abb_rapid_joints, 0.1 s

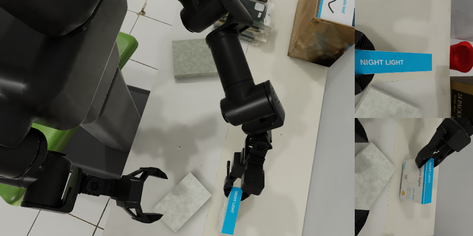R joints 57 -8 -3 -143 -4 27 6, 266 -229 124, 81 13 -58, 15 -99 -1, 94. L joints -54 6 -73 -69 15 39 -42, 454 -166 85, 0 -61 -79, -100 0 0, 27. Camera 297 -231 969, -8 27 -96, 96 28 0
T_ROB_R: MoveAbsJ [56.7,-7.8,-3.4,-143.2,-4.3,27.5,6.5], vmax, fine, tool0;
T_ROB_R: g_MoveTo 94.4;
T_ROB_L: MoveAbsJ [-53.9,6.1,-72.8,-69.1,15.2,38.6,-42.0], vmax, fine, tool0;
T_ROB_L: g_MoveTo 26.7;

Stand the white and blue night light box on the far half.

T_ROB_L: MoveAbsJ [-53.8,6.0,-73.0,-68.7,15.3,38.0,-41.8], vmax, fine, tool0;
T_ROB_L: g_MoveTo 0.0;
